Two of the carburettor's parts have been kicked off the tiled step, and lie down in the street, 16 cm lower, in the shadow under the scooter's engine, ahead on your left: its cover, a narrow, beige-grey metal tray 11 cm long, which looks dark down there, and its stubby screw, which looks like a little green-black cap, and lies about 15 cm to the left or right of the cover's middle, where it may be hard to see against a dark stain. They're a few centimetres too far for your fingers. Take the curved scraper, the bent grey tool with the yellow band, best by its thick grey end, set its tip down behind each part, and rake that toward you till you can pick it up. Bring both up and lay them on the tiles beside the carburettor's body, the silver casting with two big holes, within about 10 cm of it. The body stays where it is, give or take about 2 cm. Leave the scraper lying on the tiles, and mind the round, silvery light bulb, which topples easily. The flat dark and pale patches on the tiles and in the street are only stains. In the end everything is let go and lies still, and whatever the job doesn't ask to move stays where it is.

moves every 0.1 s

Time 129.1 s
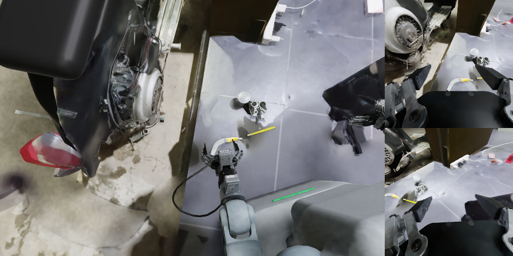C580 R649725317456559567583499556102e717632199 L524723281489557582599498515101e540650134

R486504496499496498500 L499498503500498496500
R472508492498492496500 L498497505499496491500
R463507491498490495500 L496494508500495490500e493506505
R476503495499493497500 L496494507500497494500e487503503
R476503495499493498500 L497495506500498495493
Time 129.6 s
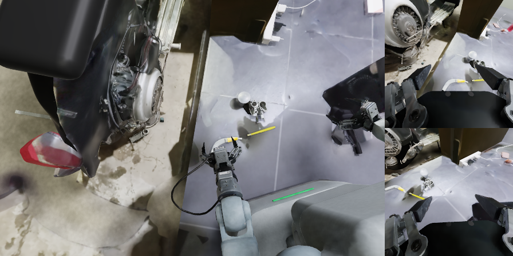C580 R638729313452564560576496565102e718635204 L523722283492559580597485521101e538652135

R470507492499491495500 L497494507500496492493
R463507491498490495500 L495494508500495490494
R475503496499493498500 L497494506500497494500e486502503
R476503497500493498500 L496495506500497495500e481501503
R470507492498491495500 L498495507500497492500
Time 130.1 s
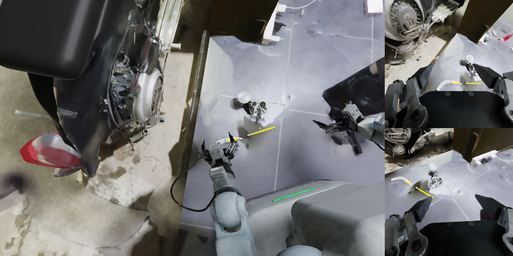C580 R624733310450570550565492576102e718640212 L522721285495561579592471528094e535654138

R463508489498490495500 L497494508499496490500
R474502495499493498500 L496495506500497494500
R475503494498493498500 L495494506501496495493e484501503
R470507492498491496500 L497495506500495491493e479501504
R462507490498489496500 L497495507499496491495
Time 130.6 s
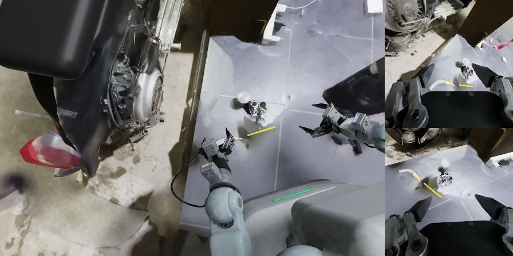C580 R610737305449576540552491585102e715648222 L521719288500563578583457535088e532656140

R474503494499493498500 L497495506500498495500
R475504495499493498500 L495495506500497494500e485501504
R470509491498491496500e489517527 L497496506499496491500e481501505
R463508490498490496500e485521532 L495495508499496491500
R476504495499493497500 L497497505500497494500
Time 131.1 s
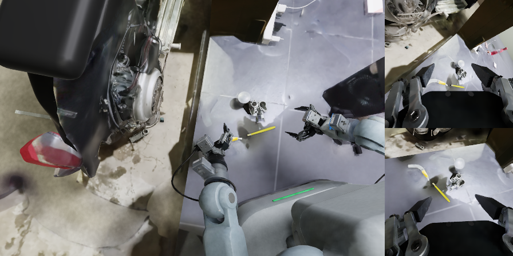C580 R597740302449580531540490591102e710656232 L521717290504564577574447540088e528658143

R475504494498493497500 L494496505500496495492e483498503
R471508492498491495500 L496497505499496492492e477497504
R463508490498490496500 L496496507499496491495
R481507497500493495500e496480584 L496498505500497494500
R481508497501491494500e483481577 L495497505500497494500e481496504
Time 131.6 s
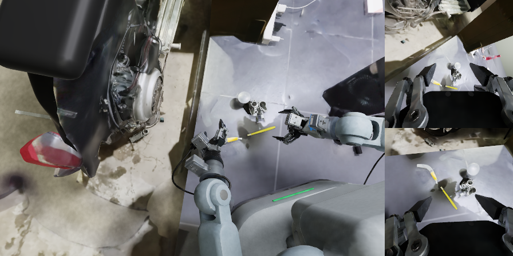C580 R584743298450584521528492596102e707655260 L519715293507563577564438545081e524659145

R473510493499490494500 L497497506499496491500e475495505
R467508494500488494500 L495496507499496492500
R479505499501492496500 L497498504500497495500
R480506499500493496500 L495498504499497494493e485497504
R474511494498491495500e456488545 L497497506499496491493e481496506
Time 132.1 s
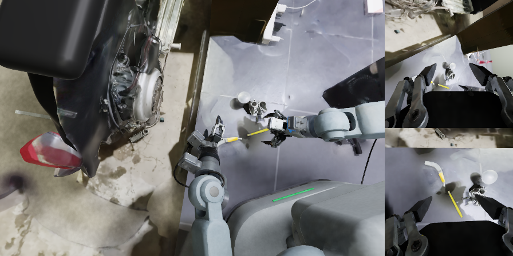C580 R570748292455589510511495599102e689649291 L518714296512563577549429550077e516658147

R465509495500489495500 L494496507499495491495
R481507501501493496500 L497498504499497494500
R482511500500493496484 L495497505500497495495e489498504
R478519495498492495484e455493522 L496496506499496491500e487498505
R470520494498490495488 L495497506499495490500
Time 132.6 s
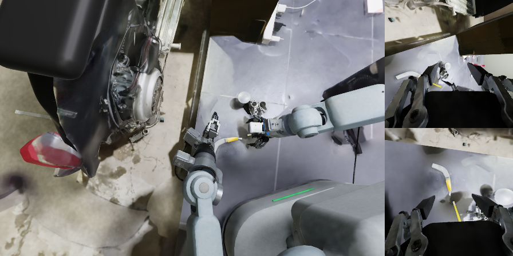C580 R557753289460592502497497600089e668646305 L517712298516562577535424554071e511658150

R485514500500494496500 L495498505500497495500
R489517502500495497473 L496499504499497495500e493500504
R488522499499494496473e461490512 L497497505499496493500e491499504
R485521499499494497481e457487513 L496497505500497494500
R490517504501495497495 L497499504500498495500
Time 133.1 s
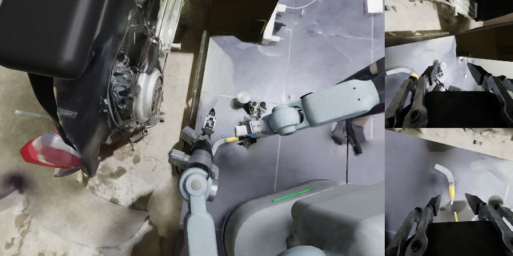C580 R548762287466594495485499599061e649643310 L516710301519560577521420557070e510659152

R495515503500496497500 L496499503499498496500
R496509500500498498500e480492505 L497499502
R499503503e485488506 L497497505500496494493
R500501504 L496496507499495490493
R500500503 L494496507499495491495e496503506
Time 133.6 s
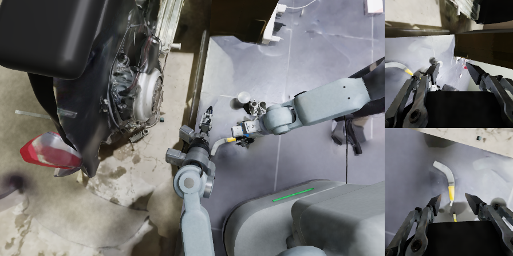C580 R547766287469595494482500598061e641640312 L516709303522559578508419559064e510661154

L494497505500497496500e495500503
Re491490505 L497499503500498495500
Re489488506 L497498505499496492500
R500500503 L495497506499495492500
L495496506500496493500
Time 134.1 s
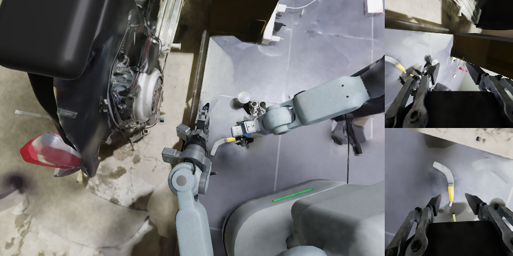C580 R547765288468595495482500598061e639638313 L515707305525557579494420560064e510662156

L496499503500498497500
Re495494503 L497500501
Re495494503
hold
hold
